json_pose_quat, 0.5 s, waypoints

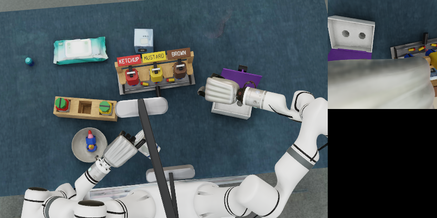R 371 -183 203, 16 5 -99, 15 99 8, 60, tips -21 87 130, -33 141 146, -32 81 87, -42 81 67, -56 83 54. L 230 99 136, 37 -60 -71, 28 -66 70, 69, tips -2 83 133, 11 147 146, 18 80 84, 35 78 77, 50 82 63. Camera 63 27 1569, 18 -2 -98, -11 -99 0
{"right": {"position": [0.371, -0.183, 0.203], "rotation": [0.076, 0.080, 0.993, 0.033], "gripper": 0.060, "thumb": [-0.021, 0.087, 0.130], "index": [-0.033, 0.141, 0.146], "middle": [-0.032, 0.081, 0.087], "ring": [-0.042, 0.081, 0.067], "little": [-0.056, 0.083, 0.054]}, "left": {"position": [0.230, 0.099, 0.136], "rotation": [0.359, 0.902, 0.205, 0.122], "gripper": 0.069, "thumb": [-0.002, 0.083, 0.133], "index": [0.011, 0.147, 0.146], "middle": [0.018, 0.080, 0.084], "ring": [0.035, 0.078, 0.077], "little": [0.050, 0.082, 0.063]}}

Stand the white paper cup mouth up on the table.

{"right": {"position": [0.458, -0.299, 0.186], "rotation": [-0.145, 0.206, 0.964, -0.084], "gripper": 0.058}, "left": {"position": [0.196, 0.130, 0.130], "rotation": [0.228, 0.907, 0.084, 0.344], "gripper": 0.050}}
